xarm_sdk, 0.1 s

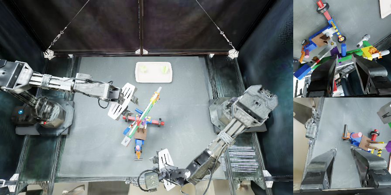R -251 -43 149, 26 56 -79, 88 20 43, 28. L -29 31 220, 10 -38 -92, 80 -52 30, 30. Camera -319 -5 974, 41 -2 -91, -2 -100 2
right.set_servo_cartesian([-250.6, -43.2, 148.9, 151.3, -26.3, 116.2])
right.set_gripper_position(389)
left.set_servo_cartesian([-28.9, 30.7, 220.3, 161.8, 14.8, 52.5])
left.set_gripper_position(425)

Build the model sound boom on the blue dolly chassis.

right.set_servo_cartesian([-254.5, -32.8, 146.3, 149.1, -26.7, 115.3])
right.set_gripper_position(397)
left.set_servo_cartesian([-28.9, 30.7, 220.3, 161.8, 14.8, 52.4])
left.set_gripper_position(423)
